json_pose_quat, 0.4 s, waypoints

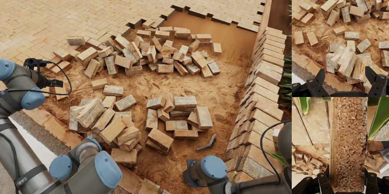R 147 -859 532, 40 55 -74, -82 57 -2, 62. L 375 455 716, 49 -1 -87, 1 -100 2, 88. Camera -140 -28 1360, 57 -2 -82, -1 -100 1
{"right": {"position": [0.147, -0.859, 0.532], "rotation": [0.326, -0.432, 0.825, 0.161], "gripper": 0.062}, "left": {"position": [0.375, 0.455, 0.716], "rotation": [0.006, 0.968, 0.005, 0.251], "gripper": 0.088}}

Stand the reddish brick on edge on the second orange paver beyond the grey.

{"right": {"position": [0.189, -0.803, 0.481], "rotation": [0.116, -0.461, 0.878, 0.064], "gripper": 0.023}}
